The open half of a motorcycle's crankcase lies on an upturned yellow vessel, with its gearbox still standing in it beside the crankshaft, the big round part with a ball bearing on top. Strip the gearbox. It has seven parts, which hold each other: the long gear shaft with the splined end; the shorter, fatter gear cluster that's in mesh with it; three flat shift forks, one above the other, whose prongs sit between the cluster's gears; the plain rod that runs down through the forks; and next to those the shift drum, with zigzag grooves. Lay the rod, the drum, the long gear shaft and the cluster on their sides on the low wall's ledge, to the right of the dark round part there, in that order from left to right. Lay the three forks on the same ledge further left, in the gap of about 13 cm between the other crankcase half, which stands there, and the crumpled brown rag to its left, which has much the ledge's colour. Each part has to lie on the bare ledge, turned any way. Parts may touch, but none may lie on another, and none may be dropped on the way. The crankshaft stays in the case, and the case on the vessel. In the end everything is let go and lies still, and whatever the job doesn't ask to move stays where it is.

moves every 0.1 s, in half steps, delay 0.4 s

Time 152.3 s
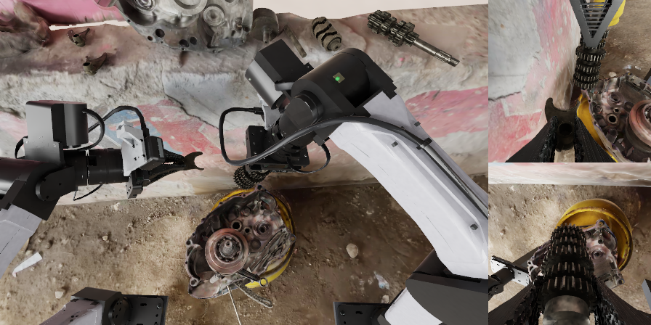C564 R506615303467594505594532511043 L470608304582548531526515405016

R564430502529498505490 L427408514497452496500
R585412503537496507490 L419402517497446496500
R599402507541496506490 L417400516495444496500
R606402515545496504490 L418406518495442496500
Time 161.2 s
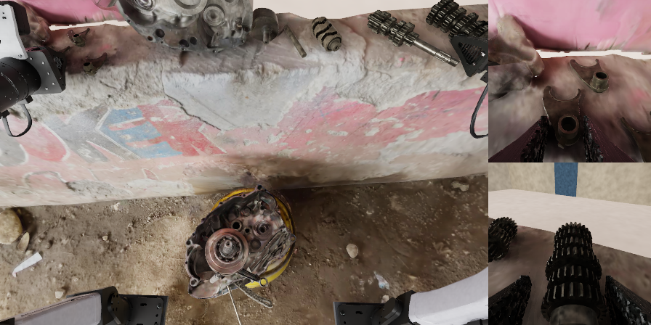C564 R606586362449512585586498551067 L412586347494546589600500507033

R541484466491506505500 L505430467
R552460443491506505500 L508408433506502501500
R556436425494504504500 L508390409511502501500
R549428411 L509400402513502502500
R529432407 L511404403516504503500
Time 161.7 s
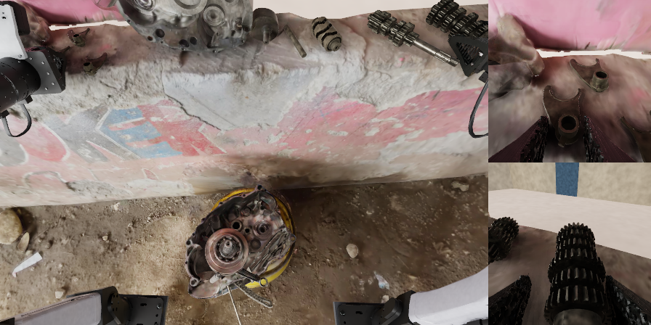C564 R605586362449513585586498551067 L412585346494547588600499507033

R508440409 L514410416519504502500
R499440420 L513420435521506503500
R500442427506500496500 L512432457519506502500
R502448435506500496500 L511438472521508503500
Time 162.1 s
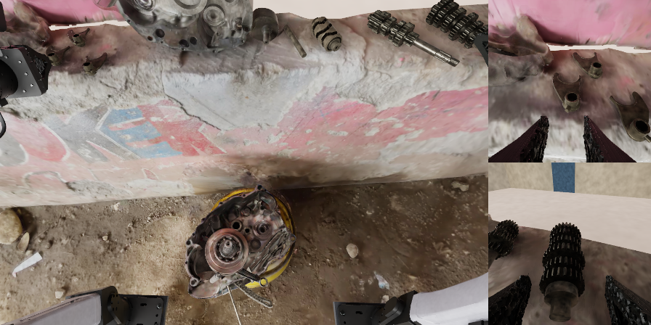C564 R613582356451515586587503549067 L412579336493551585600499509033

R505452438506500496500 L514436480522508504500
R507454444505502498500 L512436484524508505500
R506452445508502497500 L514434485524508505500
R504448446508502497500 L514434485525508503500
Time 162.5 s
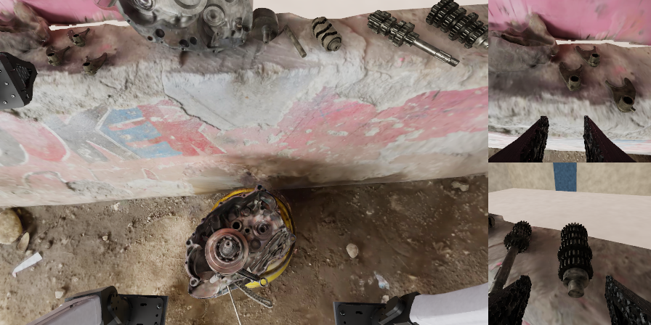C564 R613578349450516585586504550067 L412575329491553585599499511033

R502448445509502495500 L514434485525508503500
R504452446506502496500 L513434486525508503500
R503458453506502496500 L513434486525508503500
R503460457506502496500 L514432485525508503500
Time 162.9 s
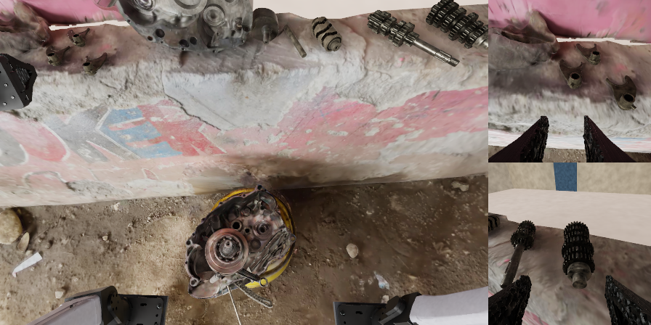C564 R613577346450516585586505550067 L412576328491553584599499511033

R501458461509502495500 L514434485525508503500
R502458463509502495500 L513432486525508503500
R502458463509502495500 L513432486525508503500
R504460464509502495500 L513432486525508503500
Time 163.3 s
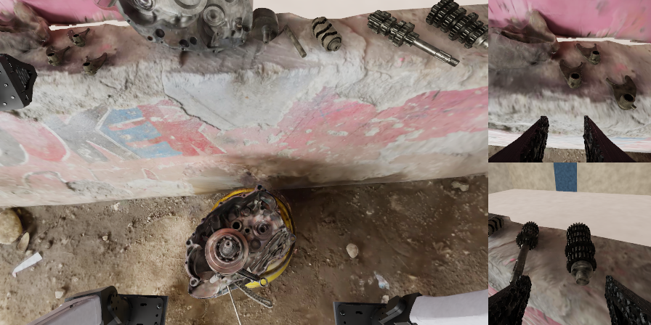C564 R613576343450516585586506550067 L412576328491553584599499511033

R504460464509502495500 L513432486527508504500
R504460464509502495500 L513432486527508504500
R504460464507502495500 L513432486527508504500
R504460464507502495500 L513432486527508504500
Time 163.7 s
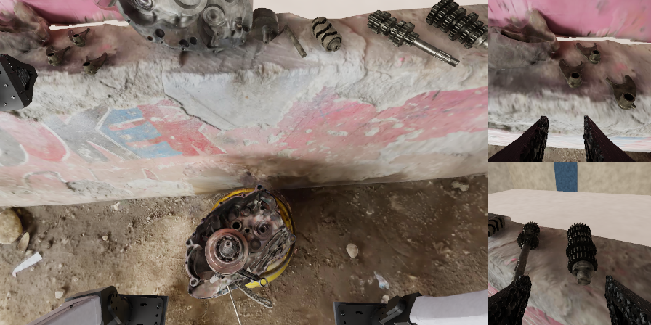C564 R613576343449516585586506550067 L412576328491554584599499511033

R501464470506502496500 L513432486527508504500
R499470475506500496500 L513432486527508504500
R500474478 L511436490524508505500
R500476478 L508450497520508505500
R500476478 L504468506513506504500
R501476479 L502482510508504502500
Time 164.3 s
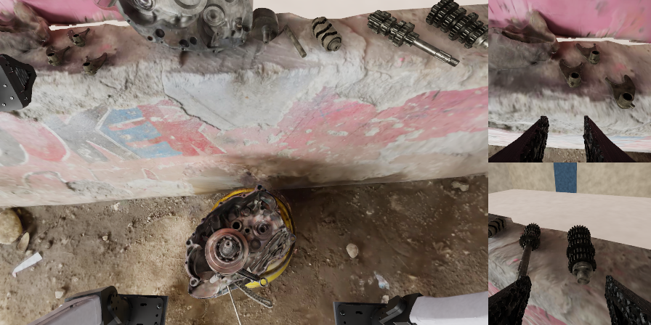C564 R614574341450515585586504550067 L413575327492552585599499511033

R501476479 L500484509508502502500
R501476479 L500484509506502501500
R501476479 L500484509505502503500
R501476479 L501486507505502503500
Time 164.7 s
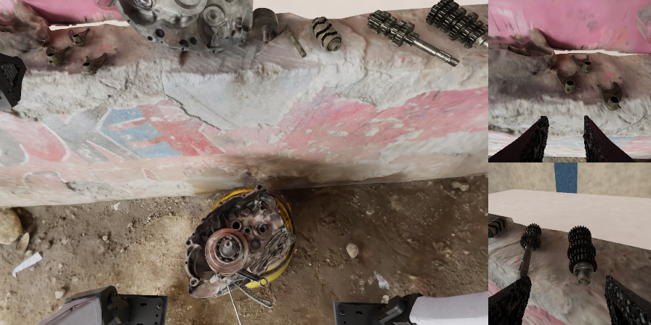C564 R614574341450515585586504550067 L414570325493547588600499508033

R501478480 L500488509505502503500
R497482488 L500490509
R497488492 L500490509
R498492495 L500490509
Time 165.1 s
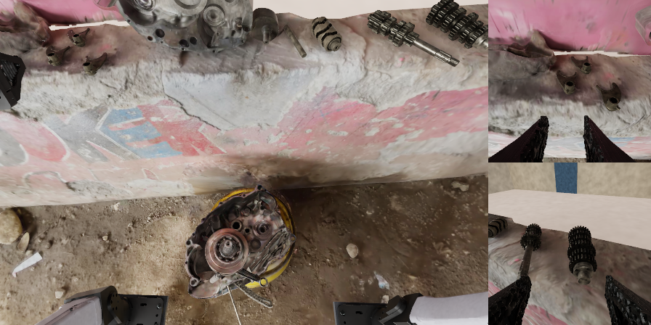C564 R614573341450515585586504550067 L414569325493546589600499508033

R498492495 L500490509
R498492495 L500490509
R500492496 L500490509
R500492496 L501492507
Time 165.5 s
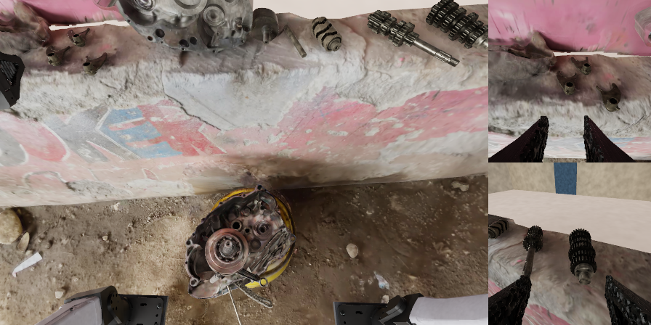C564 R614572339450514586587502550067 L414569325493546589600499508033

R500494496 L499494506
R500494496 L500498504
R500496496 L500500504
R500496496 L500502504
R500496496 L500502504
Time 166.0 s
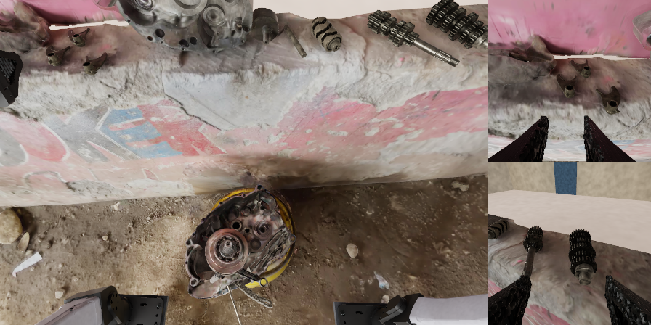C564 R614572339450514586587502550067 L414568326493544589600500508033

R500496496 L500502504
R500496496 L500502504
R500496496 L500502504
R500496496 L500504504
L500504504
L500504504
L500504504
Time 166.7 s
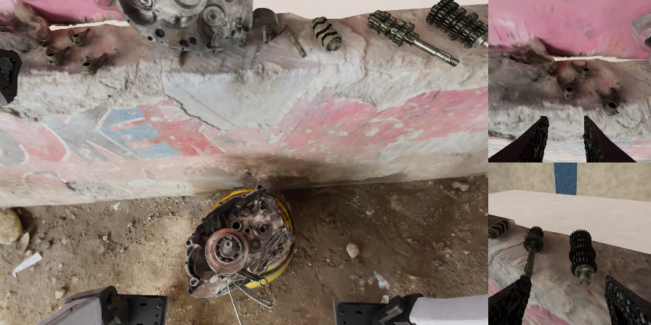C564 R614571339450514586587502550067 L414567326493543590600500507033

L500504504
L500504504
L500504504
L501504503
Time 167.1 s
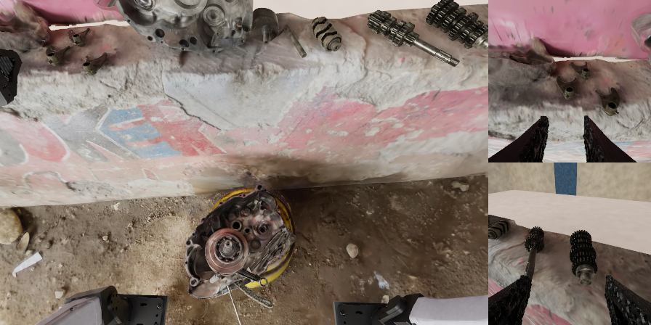C564 R614571338450514586587502550067 L414567326493543590600500507033

L501504503
hold
hold
hold
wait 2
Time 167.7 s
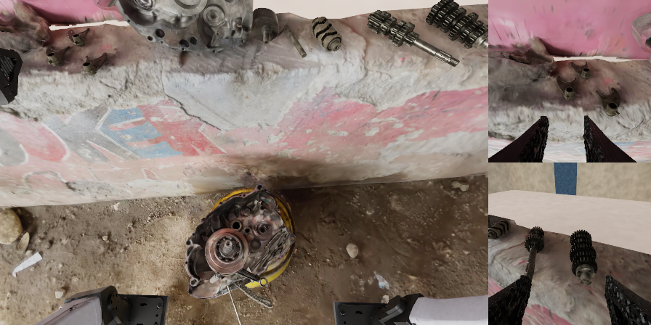C564 R614571338450514586587502550067 L414567326493544590600500507033

hold
hold
hold
hold
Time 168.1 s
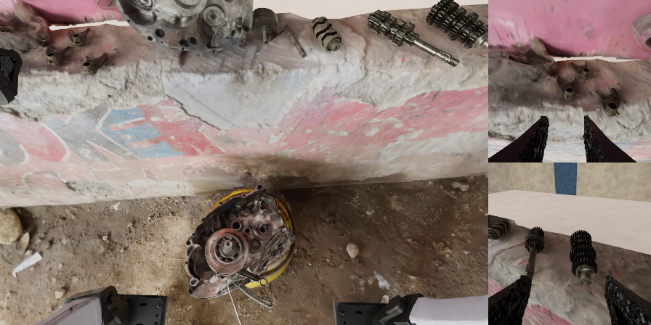C564 R614571338450514586587502550067 L414567326493544590600500507033

done
